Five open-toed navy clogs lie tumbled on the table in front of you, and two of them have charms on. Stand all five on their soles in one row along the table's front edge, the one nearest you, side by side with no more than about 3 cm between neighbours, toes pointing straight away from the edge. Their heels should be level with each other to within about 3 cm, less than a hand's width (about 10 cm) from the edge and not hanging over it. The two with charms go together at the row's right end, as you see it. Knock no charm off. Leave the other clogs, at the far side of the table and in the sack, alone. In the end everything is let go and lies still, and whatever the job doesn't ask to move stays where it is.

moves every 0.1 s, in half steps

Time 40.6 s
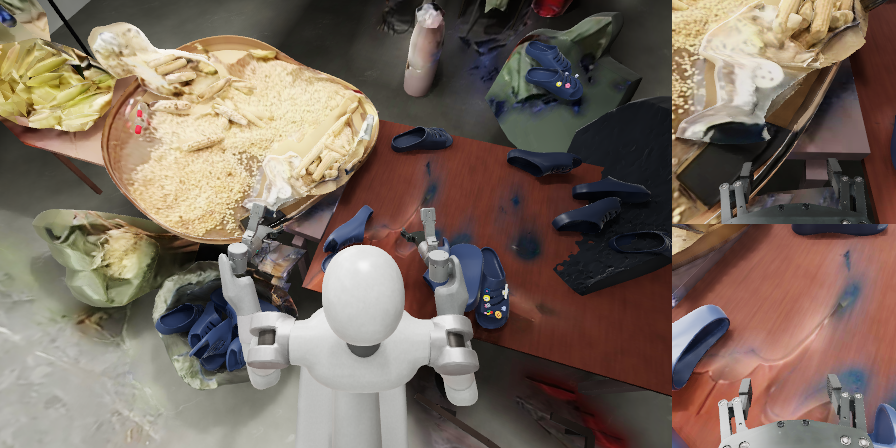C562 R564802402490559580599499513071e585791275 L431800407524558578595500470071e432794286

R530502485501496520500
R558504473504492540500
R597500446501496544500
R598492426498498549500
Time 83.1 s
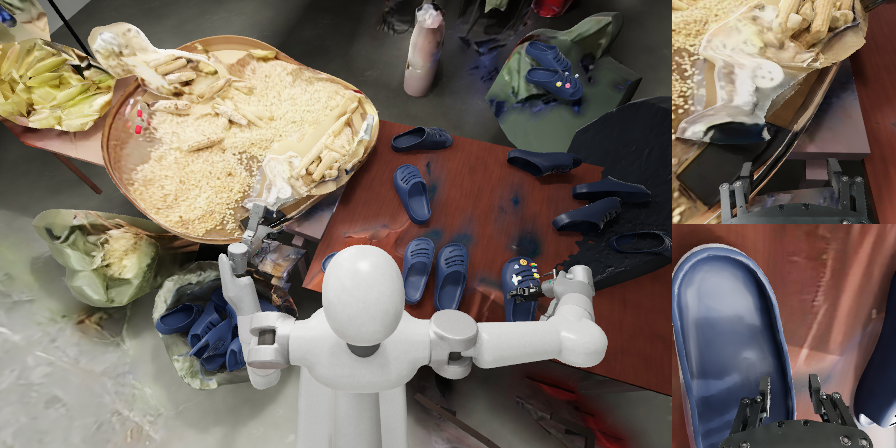C562 R656833344462592506410461519037e634729292 L431800407524558578595500470071e432794286

R521450495
R502428500506502501500
R473418506513504504500
R423440514514502512500
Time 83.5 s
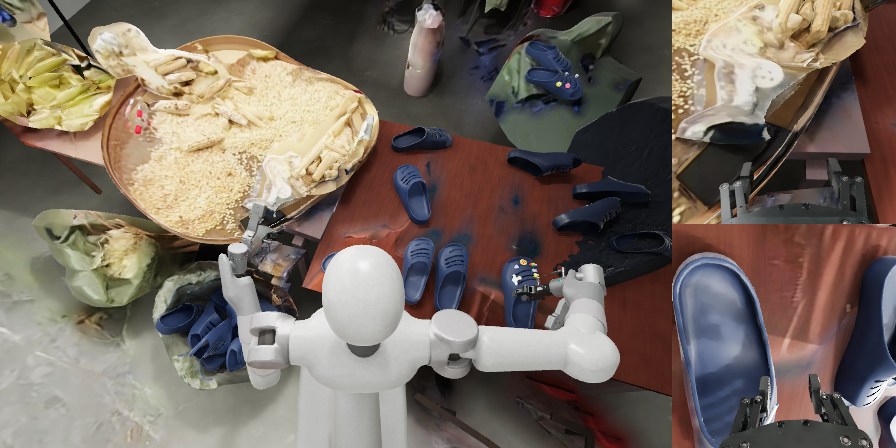C562 R653820343460591511411458519037e634723284 L431800407524558578595500470071e432794286

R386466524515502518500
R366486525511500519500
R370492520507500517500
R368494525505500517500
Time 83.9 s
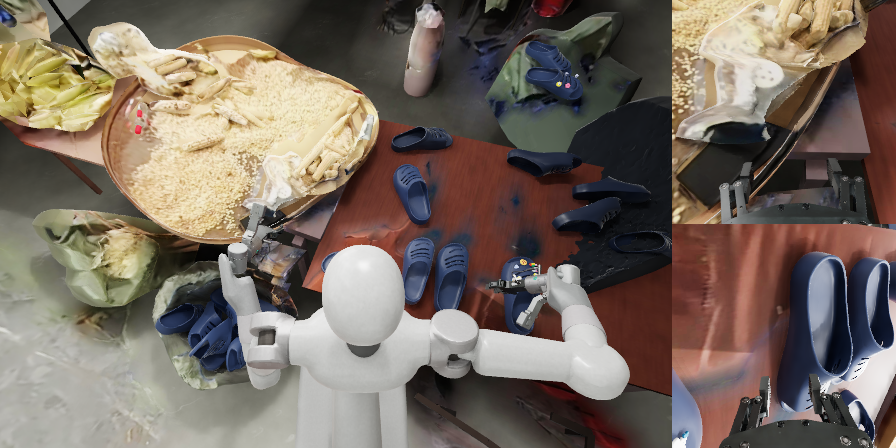C562 R631817348450585518417447516037e634718277 L431800407524558578595500470071e432794286

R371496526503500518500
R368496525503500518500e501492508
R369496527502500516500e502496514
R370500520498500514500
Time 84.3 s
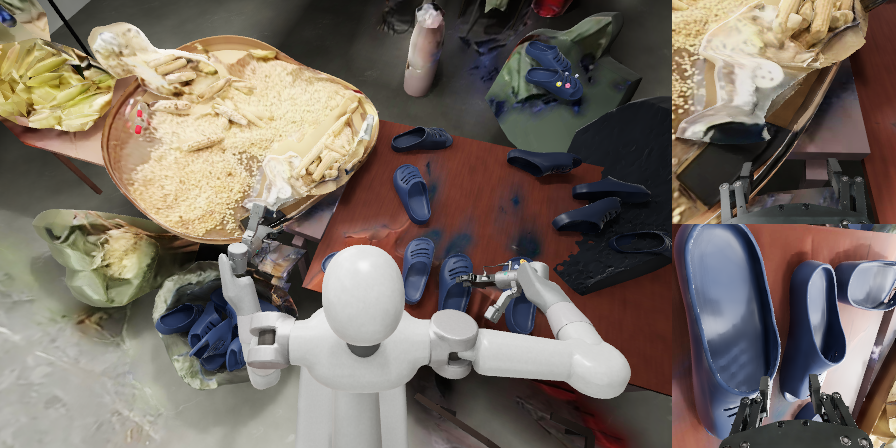C562 R601816355440577521425436517037e634718278 L431800407524558578595500470071e432794286

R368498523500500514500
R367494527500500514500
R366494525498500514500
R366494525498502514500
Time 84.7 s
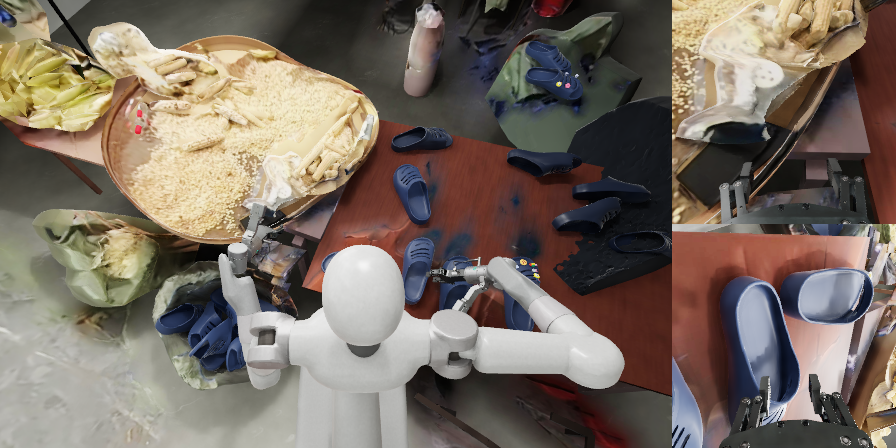C562 R575816360433571522432430519037e634722283 L431800407524558578595500470071e432794286

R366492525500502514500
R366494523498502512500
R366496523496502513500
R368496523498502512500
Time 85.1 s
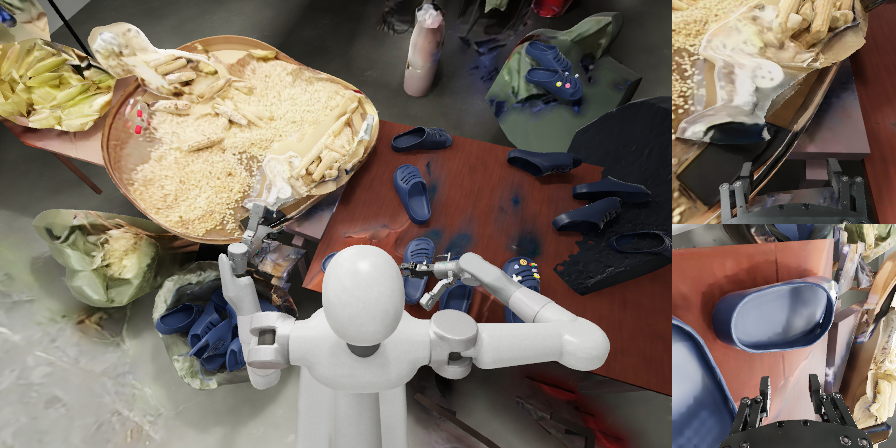C562 R552815365428566523438425523037e634728292 L431800407524558578595500470071e432794286

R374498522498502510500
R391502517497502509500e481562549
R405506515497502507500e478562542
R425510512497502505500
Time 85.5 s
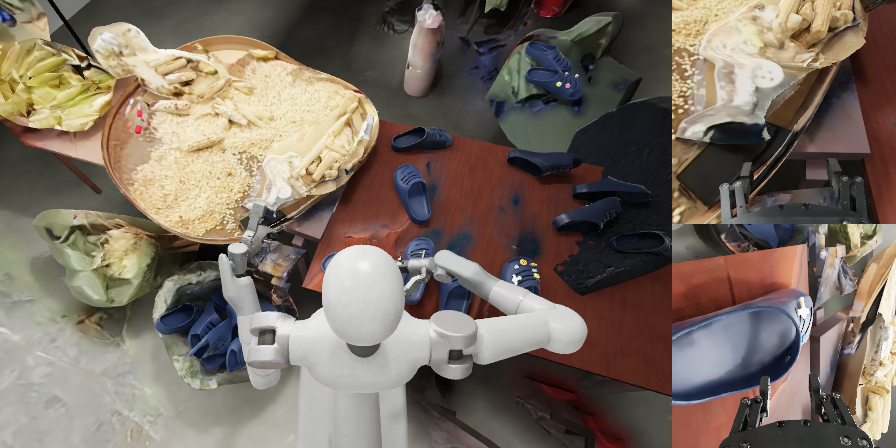C562 R528816369425562523443422526037e630740303 L431800407524558578595500470071e432794286

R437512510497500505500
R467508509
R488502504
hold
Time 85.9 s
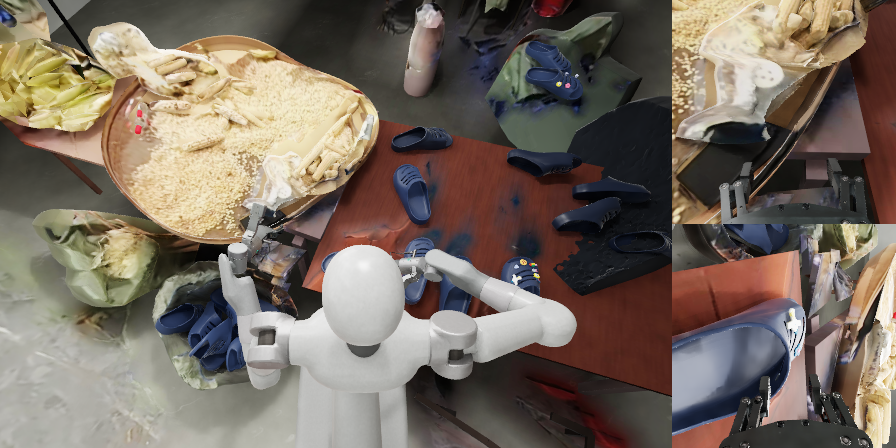C562 R522817370424561522444421527037e628744307 L431800407524558578595500470071e432794286

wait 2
R521504505499512506500
R541506504498522512500
R557510499494524513500
R554510496494524513500
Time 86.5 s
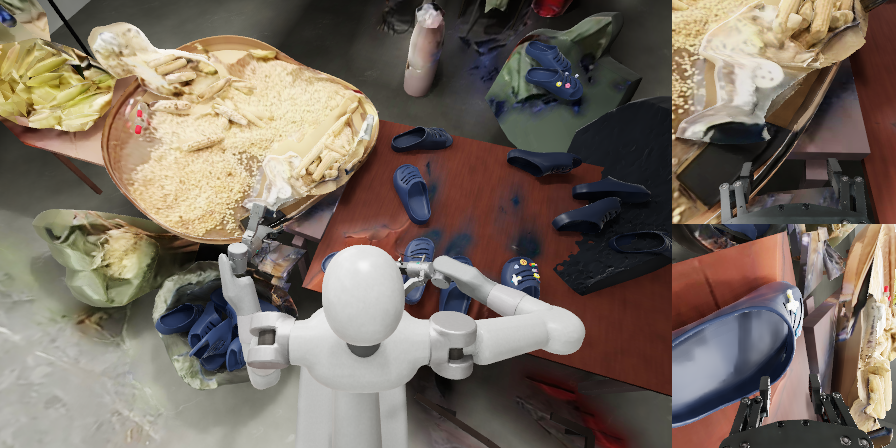C562 R530817371423555532456417535037e630741301 L431800407524558578595500470071e432794286

R558512497494526513500
R560512493494528513500
R565512490494530513500
R567510486494530513500
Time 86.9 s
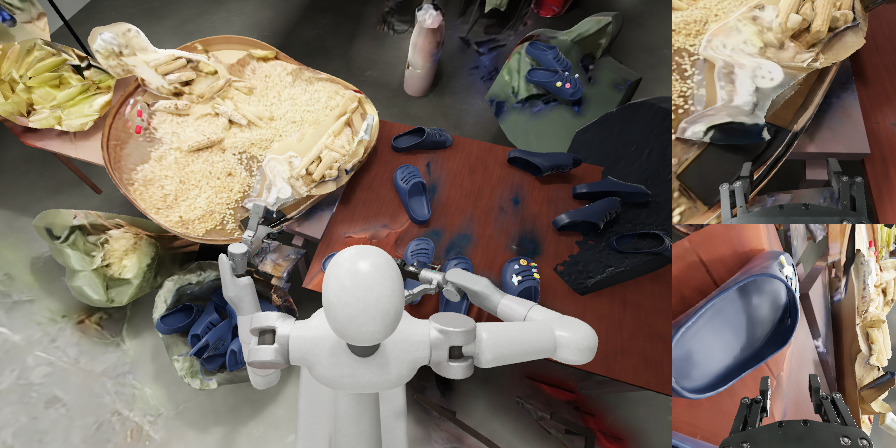C562 R542818371426548547473415545037e633735294 L431800407524558578595500470071e432794286

R577510476494534513500
R586508470494540513500
R599506458494544511500
R604502451493546509500
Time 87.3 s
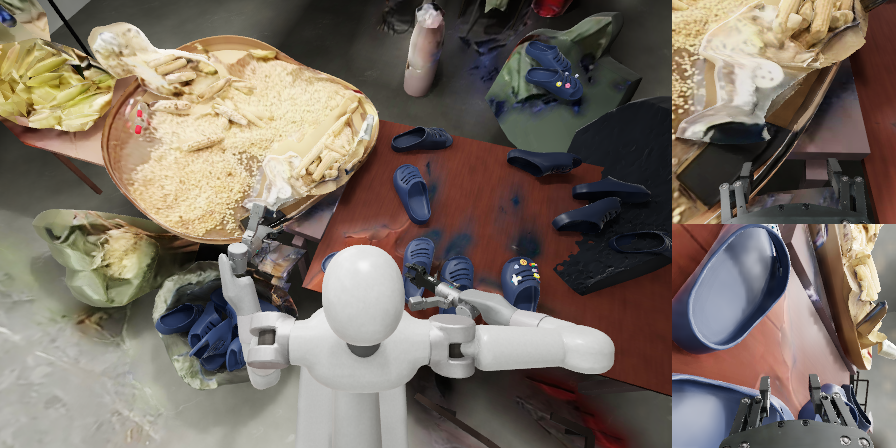C562 R561818366438542566497414552037e634726286 L431800407524558578595500470071e432794286

R606502443493548507500
R606500439493548507500
R605500435491548506500
R605500435492548503500
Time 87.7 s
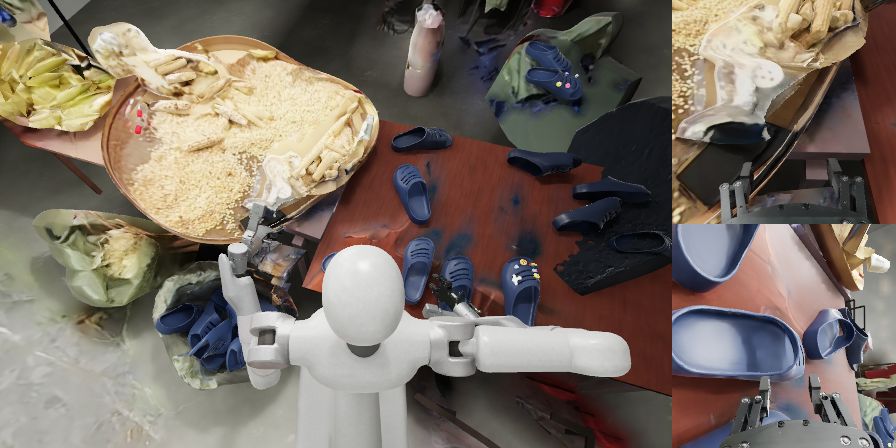C562 R583817355463543583520417552037e634716281 L431800407524558578595500470071e432794286

R600498438492548501500
R598500438490548502500
R589500448492546501500e497476507
R584502456492546499500e498484510
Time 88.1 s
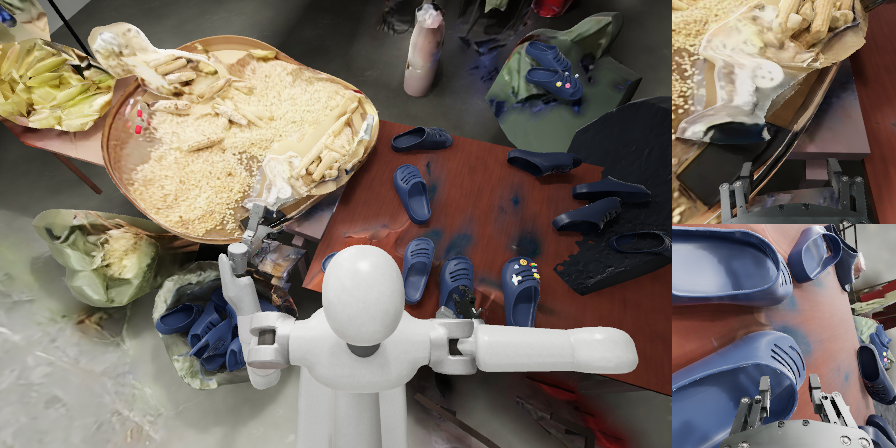C562 R604817345494547588538420545037e633710281 L431800407524558578595500470071e432794286

R564508480492536499500
R549512502494528499500
R522506511500514498500
R499498508
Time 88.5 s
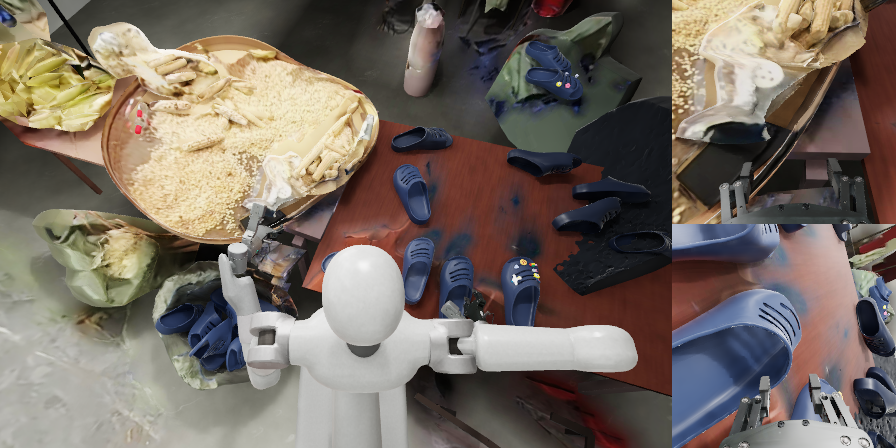C562 R612819343509550586545421542037e633710281 L431800407524558578595500470071e432794286

R497496505
R499498504
R498498502
R498498502
R498498502
R499498504
R499498504
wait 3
R502512524500500502500
R505524548
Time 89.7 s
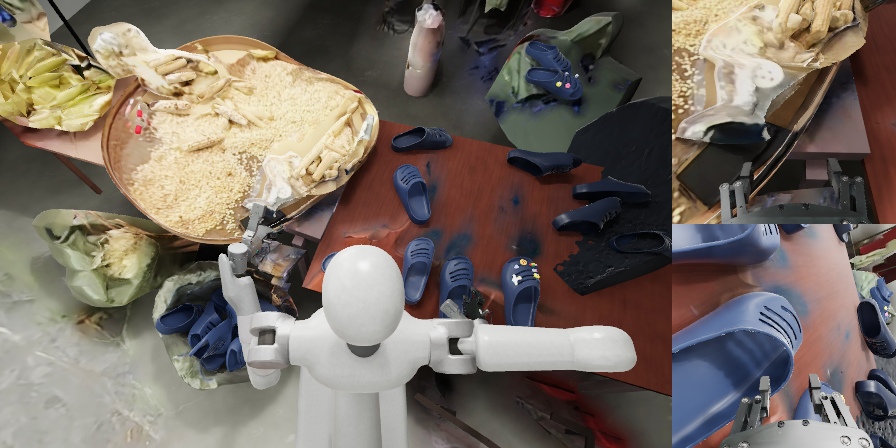C562 R612821346509550586545421542037e633712282 L431800407524558578595500470071e432794286

R507526558
R506526554
R505522542
R503516534
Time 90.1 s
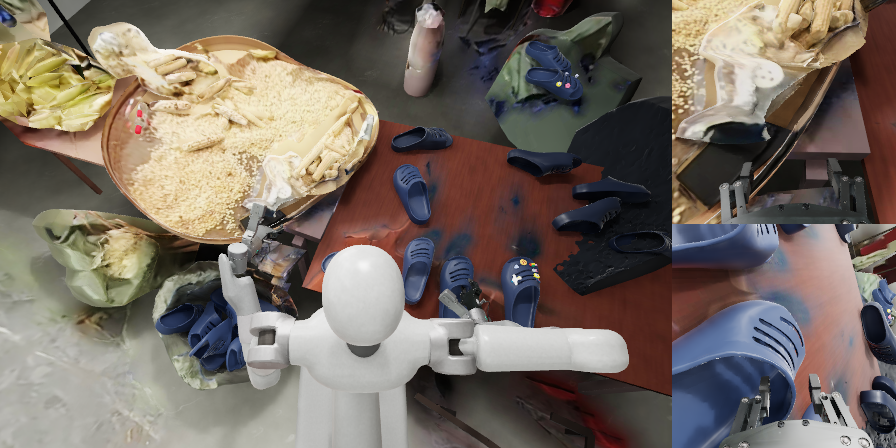C562 R613825355508550586545421541037e634718283 L431800407524558578595500470071e432794286

R503508520500500500463
R501502508500500500463
R502500500500500500475
R502500500500500500492
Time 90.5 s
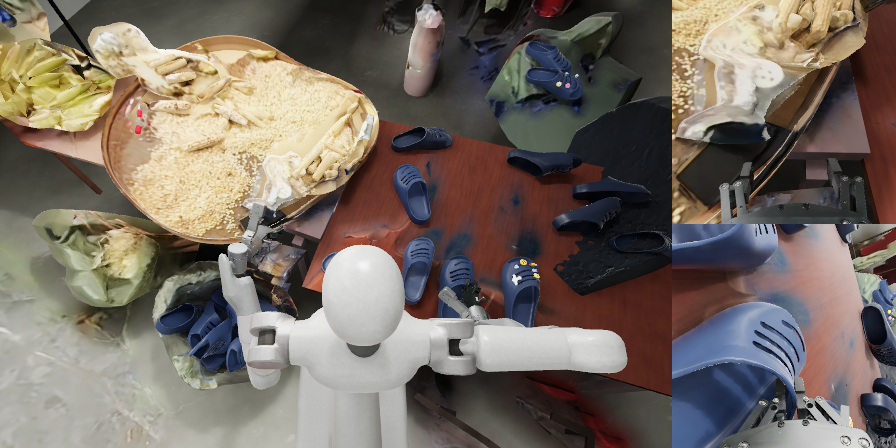C562 R613827358508550586545421541009e634719283 L431800407524558578595500470071e432794286

R500500500500500502492
R500500500500500502492
R500472500
R500444498
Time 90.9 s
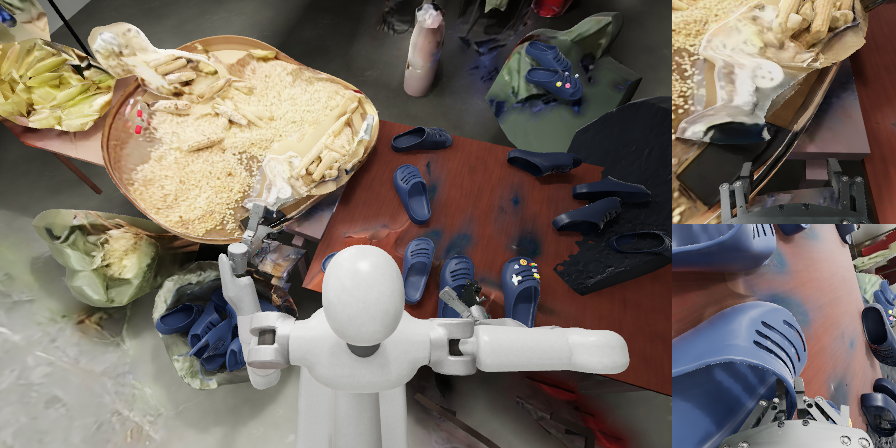C562 R613825357508550586545421542008e634718283 L431800407524558578595500470071e432794286

R511422517504496501493
R519416533509492503493
R518444527508496501493
R506478511
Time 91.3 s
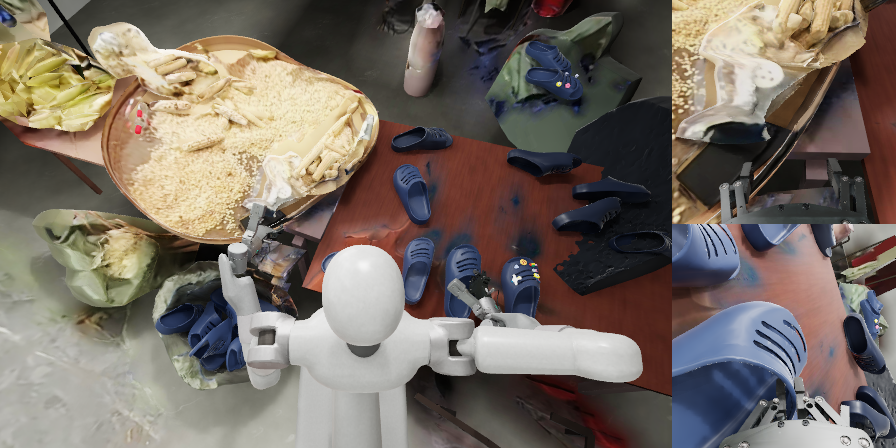C562 R616811361505547588545420540008e632706279 L431800407524558578595500470071e432794286

R498498500
hold
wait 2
R495502521508502499493
R492506542515502496493
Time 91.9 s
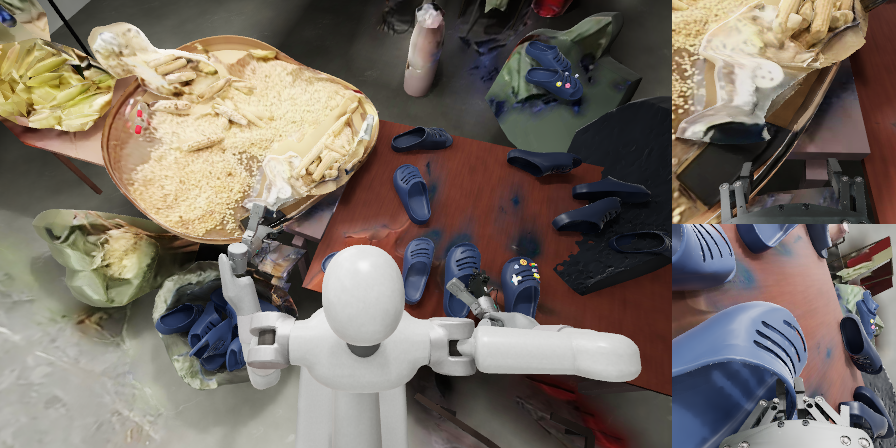C562 R616811363505545589545419538008e632707279 L431800407524558578595500470071e432794286

R486508551515504496493
R485504549515504494493
R487502545514506496493
R488504542514506496493
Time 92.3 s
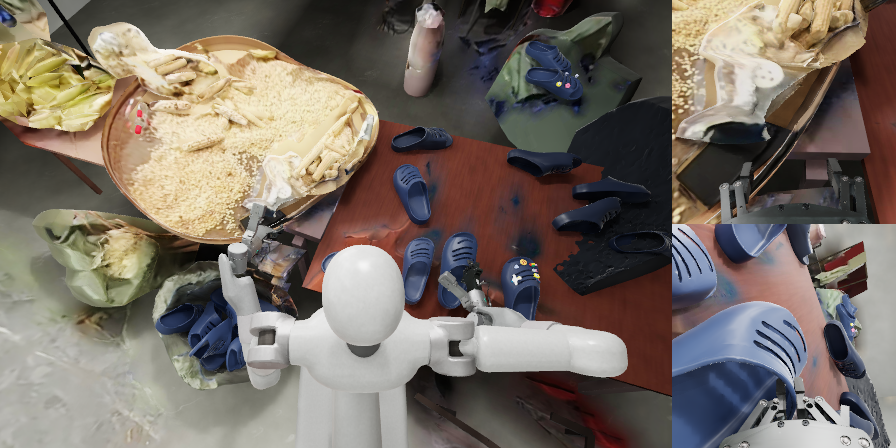C562 R613813373511535593543414527008e634719283 L431800407524558578595500470071e432794286

R492502538510506496493
R495500533505504495493
R499498520501502496493
R500498510496500499493
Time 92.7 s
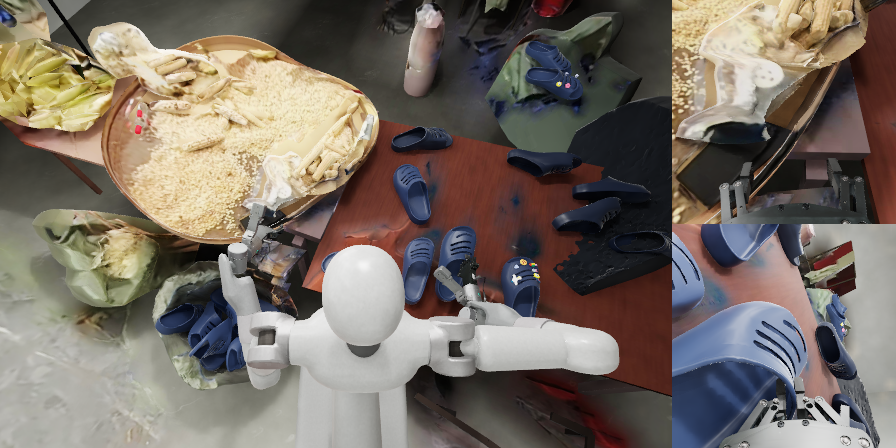C562 R612813378514531594541412524008e634725285 L431800407524558578595500470071e432794286

R499496494486496500493
R499488482480494501493
R500502474478492501493
R495518470476492502493
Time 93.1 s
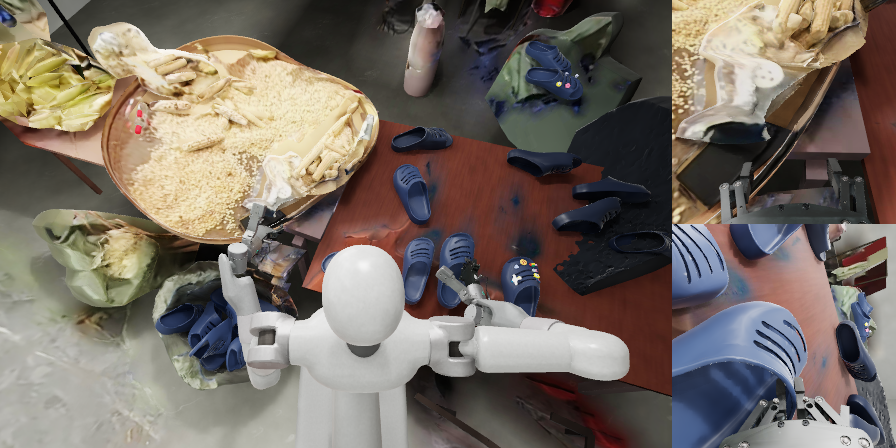C562 R612815374509546588541418539008e634717282 L431800407524558578595500470071e432794286

R495532481484496501493
R499536494
R498538498498498500493
R497534496
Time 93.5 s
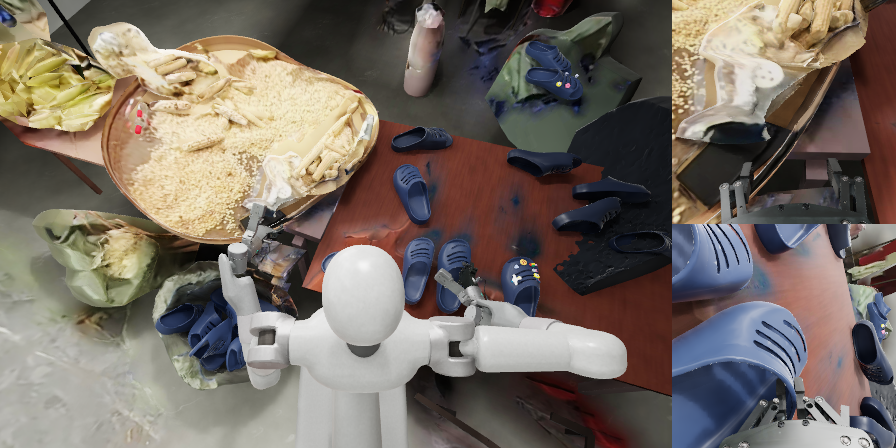C562 R611821373507550586540420544008e634719283 L431800407524558578595500470071e432794286

R496528499
R494524499
R494518499
R496514499
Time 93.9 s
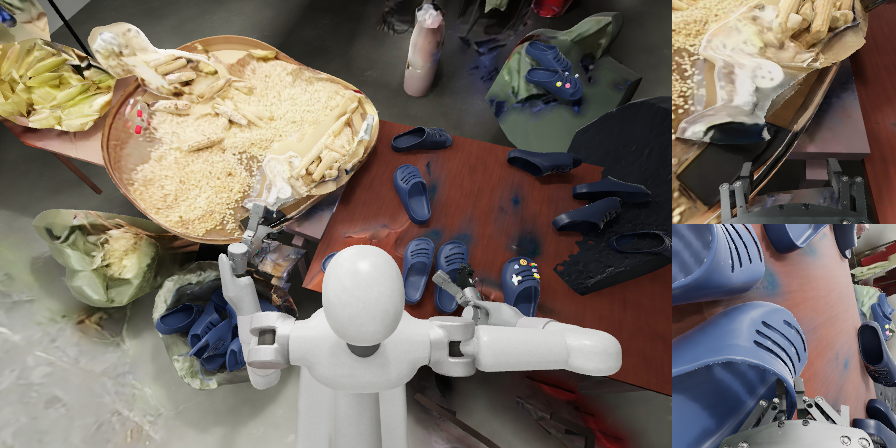C562 R610825373507550586540420544008e634723284 L431800407524558578595500470071e432794286

R498508498500500500531
R499506496500500500531
R499504496498500500524
R499504496498500500506
